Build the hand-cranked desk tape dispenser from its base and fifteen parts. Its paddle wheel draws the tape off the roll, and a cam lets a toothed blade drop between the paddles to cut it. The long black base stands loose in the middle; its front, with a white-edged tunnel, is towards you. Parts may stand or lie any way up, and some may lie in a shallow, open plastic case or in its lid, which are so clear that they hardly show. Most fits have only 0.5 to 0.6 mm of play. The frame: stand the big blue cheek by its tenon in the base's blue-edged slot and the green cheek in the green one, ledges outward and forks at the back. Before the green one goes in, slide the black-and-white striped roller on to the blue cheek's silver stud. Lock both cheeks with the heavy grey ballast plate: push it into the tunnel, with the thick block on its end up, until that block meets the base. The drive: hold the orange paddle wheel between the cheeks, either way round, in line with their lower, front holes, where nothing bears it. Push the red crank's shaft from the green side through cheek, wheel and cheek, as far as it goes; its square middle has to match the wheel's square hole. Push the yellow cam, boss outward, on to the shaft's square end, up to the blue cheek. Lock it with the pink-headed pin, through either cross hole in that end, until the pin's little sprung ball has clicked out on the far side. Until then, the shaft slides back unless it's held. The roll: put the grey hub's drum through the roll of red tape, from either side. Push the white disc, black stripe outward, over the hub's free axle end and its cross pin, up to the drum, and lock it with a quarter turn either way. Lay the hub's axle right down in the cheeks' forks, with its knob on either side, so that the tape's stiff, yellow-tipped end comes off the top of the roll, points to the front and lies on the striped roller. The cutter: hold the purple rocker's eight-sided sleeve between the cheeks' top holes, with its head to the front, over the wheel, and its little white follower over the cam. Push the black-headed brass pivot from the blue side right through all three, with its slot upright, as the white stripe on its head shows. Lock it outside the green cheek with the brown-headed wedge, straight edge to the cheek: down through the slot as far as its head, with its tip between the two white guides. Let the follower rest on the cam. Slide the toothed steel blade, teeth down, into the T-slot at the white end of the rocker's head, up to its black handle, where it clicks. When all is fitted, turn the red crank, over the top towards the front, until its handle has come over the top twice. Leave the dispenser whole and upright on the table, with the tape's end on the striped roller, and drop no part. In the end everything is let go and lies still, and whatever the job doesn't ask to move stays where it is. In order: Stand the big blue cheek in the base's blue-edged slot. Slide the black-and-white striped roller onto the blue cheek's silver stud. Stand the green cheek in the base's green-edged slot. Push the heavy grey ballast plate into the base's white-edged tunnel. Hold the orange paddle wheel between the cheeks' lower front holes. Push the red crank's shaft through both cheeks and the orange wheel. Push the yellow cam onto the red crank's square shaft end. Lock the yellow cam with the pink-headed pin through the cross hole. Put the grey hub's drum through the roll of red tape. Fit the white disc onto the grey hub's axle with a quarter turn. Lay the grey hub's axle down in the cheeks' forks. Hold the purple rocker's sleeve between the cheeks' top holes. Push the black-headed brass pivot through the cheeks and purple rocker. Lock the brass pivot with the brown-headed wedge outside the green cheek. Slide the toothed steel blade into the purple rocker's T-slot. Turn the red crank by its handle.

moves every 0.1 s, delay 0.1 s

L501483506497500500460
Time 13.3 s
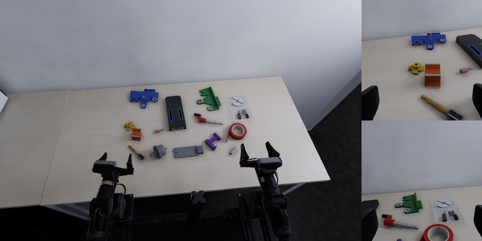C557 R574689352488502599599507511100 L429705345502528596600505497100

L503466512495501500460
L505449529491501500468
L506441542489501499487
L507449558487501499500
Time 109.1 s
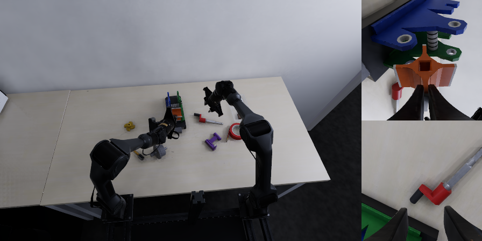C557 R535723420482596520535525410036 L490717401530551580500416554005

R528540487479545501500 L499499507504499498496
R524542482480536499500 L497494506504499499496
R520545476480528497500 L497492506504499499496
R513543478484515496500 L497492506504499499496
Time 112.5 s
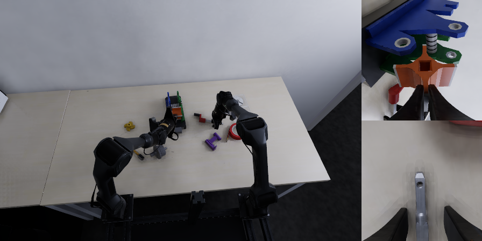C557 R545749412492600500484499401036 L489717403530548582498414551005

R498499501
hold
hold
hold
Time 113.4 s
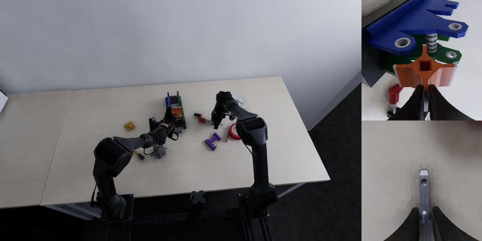C557 R544749413492600501484499401012 L489717403530548582498414551005

R500500500500500500489
R500500500500500500489
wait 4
R501490500 L492487498501504504496
R502480499 L484474496502508509496
R501469490500494499490 L485471493506518521496
R499459482501487499490 L491477490508526531496
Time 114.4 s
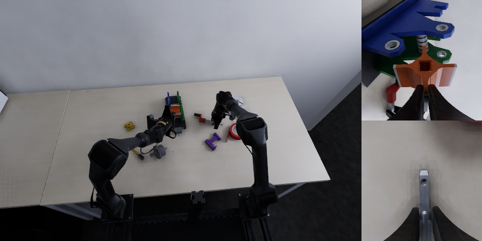C557 R544747412492600500484499401012 L486709403533548581508413548005

R493460470502472498490 L496487489509528535496
R486468460501460497490 L498492490509526534496
R482478456501451496490 L494491490511529540496
R480484455501447496490 L491490489513533546496
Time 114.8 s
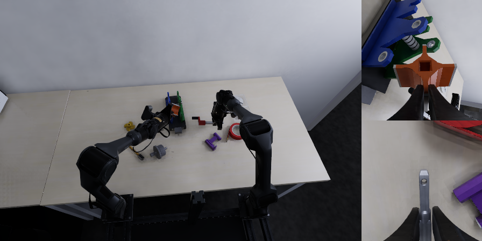C557 R541736402494600499520501402012 L484705400538555575554421531005

R481488458501446497490 L486489489514533548496
R481490462502446497490 L483490490514531545496
R482491466502446498490 L482492492511526539496
R482493468503445498490 L482493493509522533496
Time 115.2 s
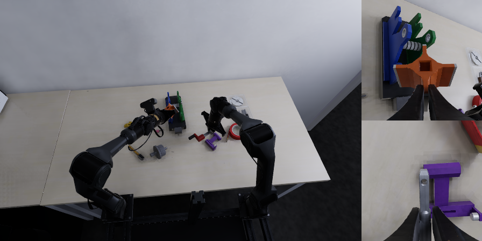C557 R535734387498600495571498430012 L479701397535563569590456495005

R482494470503445499490 L488496496505514521496
R482495471502445499490 L494499498502507511496
R483496473502446499490 L498501499500502504496
R483496474502446499490
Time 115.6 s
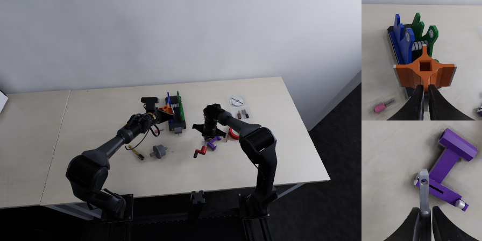C557 R530733377501600494598498483012 L476700396532567567595474481005

R483497476502446499490
R483498478501446499490
R483500480501445499490
R483501481501445499490
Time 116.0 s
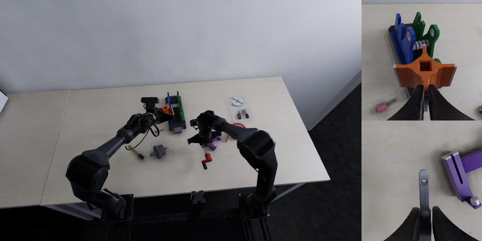C557 R526734369504600494594498534012 L476700396531567567595474481005

R481504484500446499490
R480506487500448500490
R481512494500455500490
R481519499500461500490
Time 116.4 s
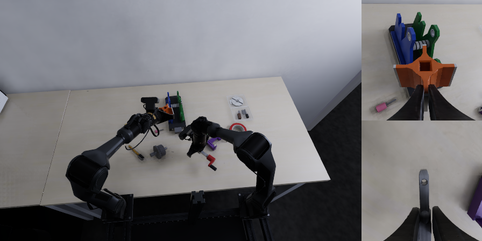C557 R520736363507600496560499580012 L476700396531567567595474482005

R486524504500475500490
R489525507501485500490
R492516507501493501490
R495507506501497501490
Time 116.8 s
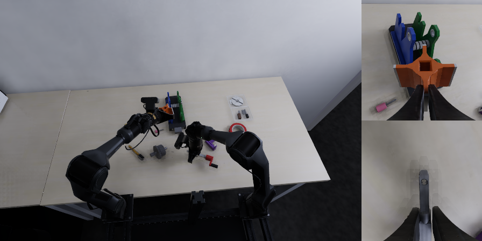C557 R516745363509600496536501593012 L476700396531567567595474482005

R496500505
R496498505
R496498504
R497498504
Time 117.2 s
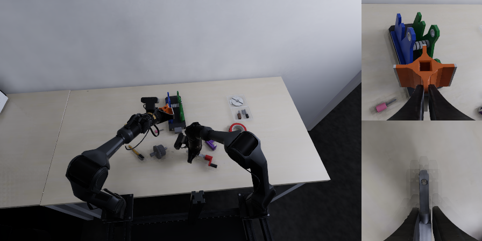C557 R516745364508600496535500594012 L476700396531567567595474482005

R498498503
R499499502
hold
hold
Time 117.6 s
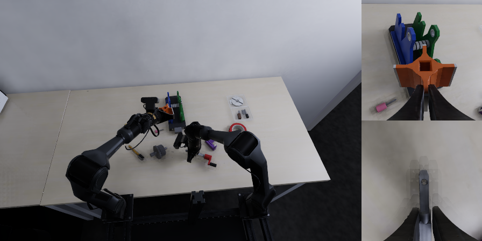C557 R515745364508600497534500594012 L476700396531567567595474482005

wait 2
R500503500501500499490
R500506500501500498490
R500508501501501497490
R500509500501501496490
R500506500
